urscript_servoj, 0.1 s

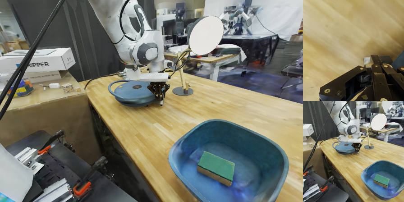R joints 0 41 -6 -108 6 154 -27, 645 -68 67, 8 -3 -100, -28 96 -5, 0. Camera 65 -417 423, 72 51 -48, 55 -84 -6
servoj([-0.0013, 0.7129, -0.0980, -1.8835, 0.0994, 2.6862, -0.4703])
rq_move(255)

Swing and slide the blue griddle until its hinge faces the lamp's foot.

servoj([0.0102, 0.7538, -0.0940, -1.8058, 0.0816, 2.6930, -0.4871])
rq_move(254)
